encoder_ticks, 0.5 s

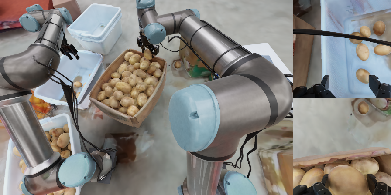R joints 112 -56 66 -107 -93 -129, 657 87 387, 12 0 -99, -49 -87 -6, 71. L joints 110 -40 46 -78 -100 35, 657 634 309, -23 -26 -94, 20 93 -31, 76. Camera 82 17 933, 44 8 -90, 11 -99 -4
3320,1412,2797,835,992,582,71,3297,1595,2570,1159,909,2450,76

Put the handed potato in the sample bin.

3352,1261,2950,763,1209,936,30,3334,1471,2591,1422,796,2559,76
